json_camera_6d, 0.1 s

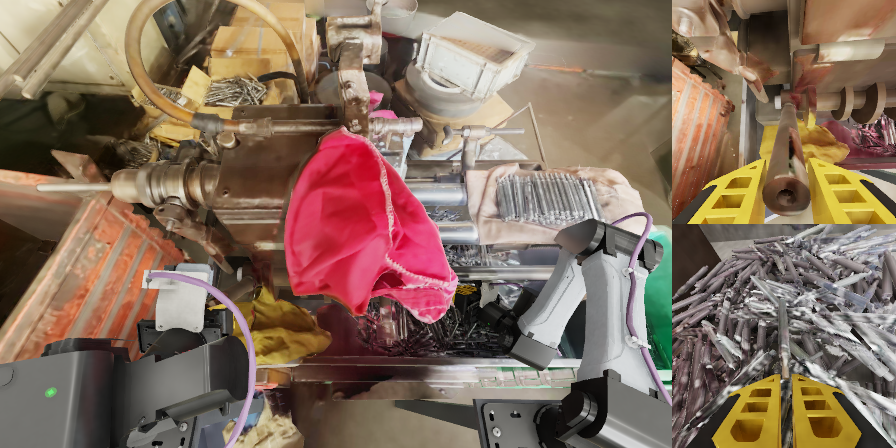R 321 177 815, -47 -38 80, 88 -27 39, 4. L -185 127 452, -2 -24 97, 100 5 3, 26. Camera 539, -1 -48 -88
{"right": {"position": [0.321, 0.177, 0.815], "rotation": [-0.072, -0.884, -0.462, 0.879, -0.274, 0.389], "gripper": 0.004}, "left": {"position": [-0.185, 0.127, 0.452], "rotation": [0.051, -0.970, -0.238, 0.999, 0.046, 0.027], "gripper": 0.026}}

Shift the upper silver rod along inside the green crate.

{"right": {"position": [0.314, 0.185, 0.811], "rotation": [-0.067, -0.898, -0.435, 0.874, -0.263, 0.409], "gripper": 0.000}, "left": {"position": [-0.185, 0.127, 0.452], "rotation": [0.050, -0.970, -0.239, 0.999, 0.045, 0.027], "gripper": 0.000}}
